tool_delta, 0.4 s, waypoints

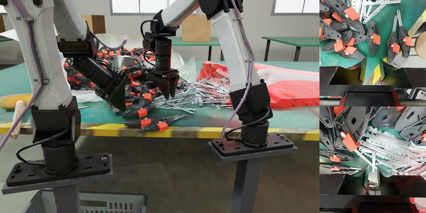R 33 270 832, -3 100 3, 71 0 71, 25. L -128 267 713, 61 68 39, 58 -5 -81, 41. Camera 316, 0 36 93, 100 0 0

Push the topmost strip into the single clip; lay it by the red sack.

R500500500500500500499 L504496500503501503501
